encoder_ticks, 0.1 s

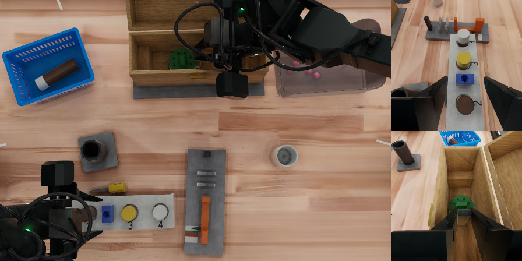R joints -35 113 74 -8 -26 -25, 225 -8 100, 0 73 -68, 100 2 1, 16. L joints -22 62 33 -21 -15 -18, -66 176 114, 2 -67 -74, -100 -3 0, 49. Camera 2 1 858, 11 0 -99, 0 -100 0
1652,3335,2889,1953,1750,1758,16,1797,2750,2427,1805,1872,1845,49

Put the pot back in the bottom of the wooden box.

1652,3338,2885,1957,1752,1759,0,1797,2750,2427,1805,1872,1845,50
